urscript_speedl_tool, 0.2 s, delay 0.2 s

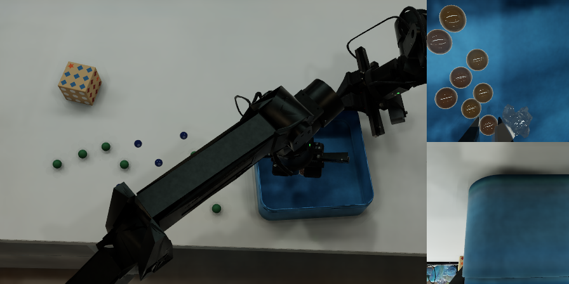R 199 817 429, -66 75 -4, 6 -1 -100, 3. L 140 849 317, 26 96 2, 95 -26 -18, 13. Camera 872, -2 91 40, 100 2 0

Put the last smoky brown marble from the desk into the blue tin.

speedl(in_tool([0.000, 0.000, 0.000, 0.00, 0.00, 0.00]), a=5) # right
rq_move(255) # right
speedl(in_tool([-0.002, 0.000, 0.001, 0.00, -0.01, 0.00]), a=5) # left
rq_move(174) # left
